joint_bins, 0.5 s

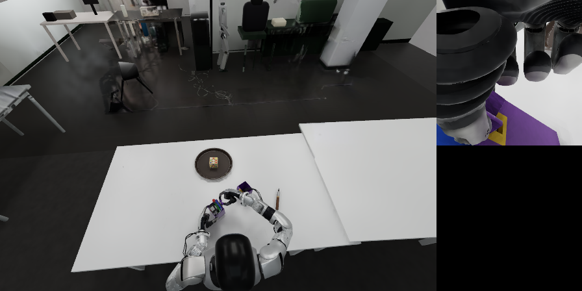R joints -45 -47 55 2 19 5 20, 308 13 119, -40 68 -62, -84 -54 -4, 25, tips -6 -82 131, -8 -119 131, 4 -79 86, 19 -84 84, 33 -87 74. L joints 15 31 -38 -25 -5 19 37, 268 69 61, 51 -81 -28, 85 53 3, 69, tips -18 58 138, -20 143 132, -1 79 85, 14 83 83, 28 83 77. Camera -73 42 1062, 64 -2 -77, -6 -100 -2

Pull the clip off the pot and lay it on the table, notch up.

125 131 127 143 128 121 136 0 128 128 128 128 128 128 128 128 128 128 128 128 128 128 128 118 126 128 109 125 174 126 81 128 128 128 128 128 128 128 128 128 128 128 128 128 128 128
